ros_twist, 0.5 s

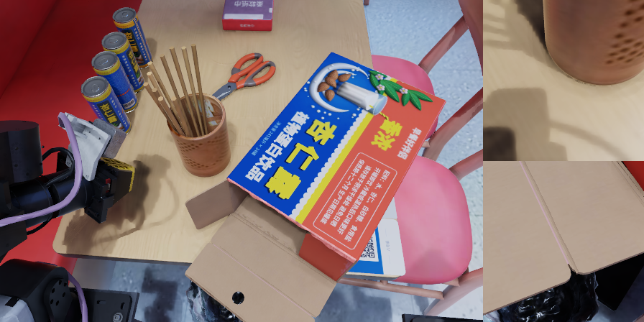R -18 -100 44, 69 47 -56, 59 -80 6, 0. L 206 232 111, 65 -42 -63, -50 -87 6, 0. Camera -39 6 581, 50 8 -86, 8 -100 -5

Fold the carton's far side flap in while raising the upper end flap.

right_twist: {linear: {x: -0.008, y: 0.001, z: -0.059}, angular: {x: 0.06, y: -0.06, z: 0.13}}
right_gripper: {position: 0.000}
left_twist: {linear: {x: -0.039, y: -0.111, z: -0.007}, angular: {x: 0.08, y: 0.11, z: -0.32}}
left_gripper: {position: 0.000}
